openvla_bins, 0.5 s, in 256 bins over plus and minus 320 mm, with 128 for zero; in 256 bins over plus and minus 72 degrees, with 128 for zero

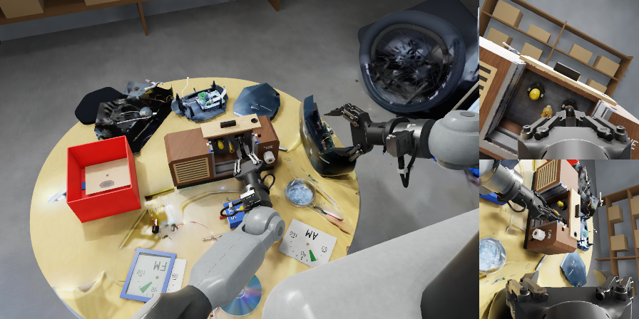R 223 -69 859, -54 -10 83, -23 -94 -26, 88. L 7 -46 1032, -21 -75 62, 87 -44 -23, 14. Camera 891, 0 -62 -79

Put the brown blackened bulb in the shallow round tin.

128 128 128 128 128 128 254 129 131 126 128 128 128 22
